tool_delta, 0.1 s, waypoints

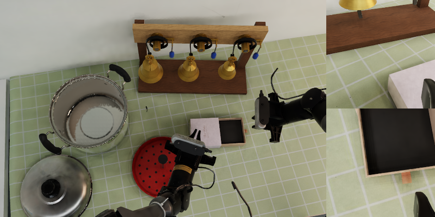R 284 925 288, -43 90 6, 8 -2 100, 20. L 97 903 244, 32 41 85, 94 -1 -35, 3. Camera 987, 0 94 34, 100 0 0

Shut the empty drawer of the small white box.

R493494499509498491499 L489500501500498502501
